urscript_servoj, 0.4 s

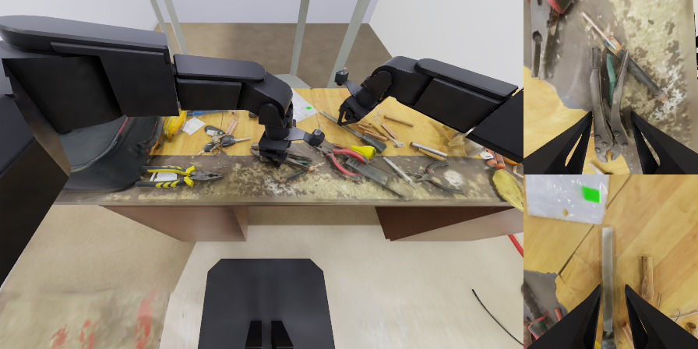R joints -64 42 74 -76 -70 8 68, 650 -242 22, 20 16 -97, 65 -76 1, 34. L joints 78 -14 -100 82 68 -38 -63, 511 -29 18, -5 -15 -99, -94 35 0, 56. Torso joints 60. Base. Camera 220 25 418, 50 -1 -87, 0 -100 0
servoj([-1.1161, 0.7363, 1.2945, -1.3253, -1.2299, 0.1445, 1.1893]) # right
rq_move(168) # right
servoj([1.3655, -0.2385, -1.7533, 1.4383, 1.1945, -0.6619, -1.0914]) # left
rq_move(112) # left
set_torso([0.060])
set_base([0.000, 0.000, 0.0000])

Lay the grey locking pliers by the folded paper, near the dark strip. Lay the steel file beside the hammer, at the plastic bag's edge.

servoj([-1.1161, 0.7275, 1.2945, -1.3152, -1.2299, 0.1445, 1.1890]) # right
rq_move(169) # right
servoj([1.3655, -0.2351, -1.7565, 1.4282, 1.1919, -0.6619, -1.0903]) # left
rq_move(109) # left
set_base([0.000, 0.000, -0.0001])
